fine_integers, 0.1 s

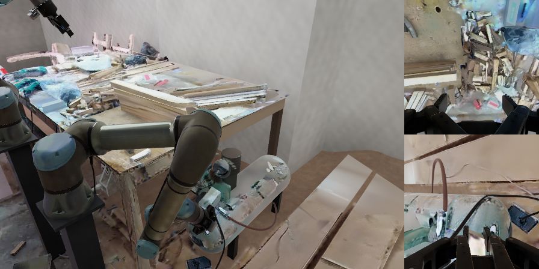R 478 -499 -296, 61 9 -79, -79 0 -61, 26. L 374 370 430, 49 1 -87, 1 100 2, 88. Camera -199 -1113 649, 63 61 -48, 70 -72 0
47822,-49901,-29643,-18401,17833,-5325,2620,37398,37050,42978,145,26302,192,8758

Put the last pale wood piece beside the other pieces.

46627,-49949,-25849,-18412,17809,-5405,0,37399,37050,42981,145,26302,192,8760
